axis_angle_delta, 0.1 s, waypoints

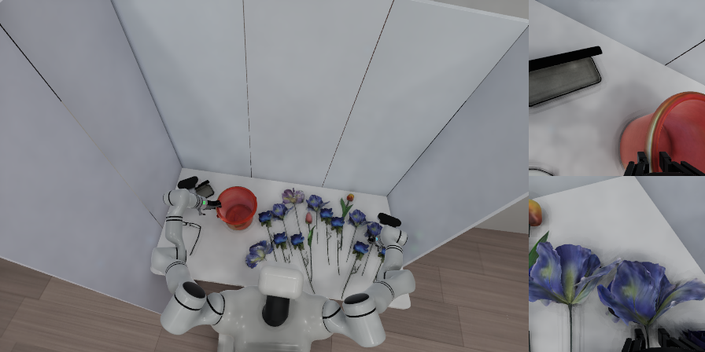R 386 -506 19, 25 -12 -96, -40 -91 1, 24. L 473 271 157, 35 -31 -89, 16 -91 38, 21. Camera -92 32 1361, 53 2 -85, 5 -100 1

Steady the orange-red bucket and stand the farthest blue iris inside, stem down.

right position: 0.5 0.2 0.0; rotation: -0.02 -1.00 -0.08 0.3; gripper: 0.0
left position: 0.0 0.0 0.0; gripper: 0.0
